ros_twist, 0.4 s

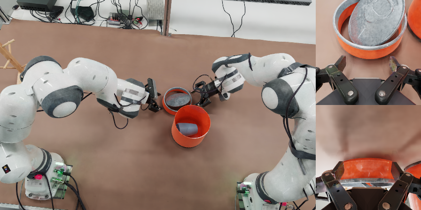R 467 -196 22, -18 68 -71, -97 -25 1, 84. L 425 -9 27, 17 -69 -70, -97 -25 0, 84. Camera -141 -20 1124, 45 2 -90, 10 -100 2

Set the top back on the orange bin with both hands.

right_twist: {linear: {x: -0.005, y: 0.015, z: -0.001}, angular: {x: 0.00, y: 0.00, z: 0.00}}
right_gripper: {position: 0.084}
left_twist: {linear: {x: -0.001, y: -0.023, z: 0.000}, angular: {x: 0.00, y: 0.00, z: 0.00}}
left_gripper: {position: 0.084}
